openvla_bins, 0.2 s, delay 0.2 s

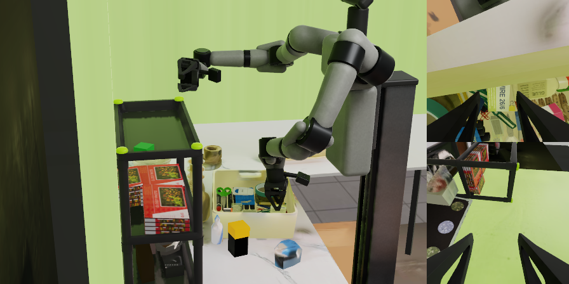R -103 -198 2138, -26 45 -86, 2 -88 -47, 58. L 212 204 2139, 12 92 36, -20 38 -90, 47. Camera 1003, 0 -94 -35

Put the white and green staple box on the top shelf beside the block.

128 128 128 128 128 128 167 130 128 129 128 128 127 42
